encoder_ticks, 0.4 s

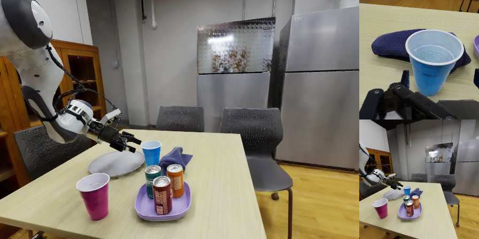R joints 31 59 -10 -83 -56 105 -44, 656 48 112, 14 -89 -42, -98 -17 3, 88. Camera -16 -301 427, 94 22 -26, 21 -98 -4
2403,2722,1930,1108,1413,3245,1549,88

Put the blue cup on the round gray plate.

2372,2805,1915,1150,1392,3300,1583,88
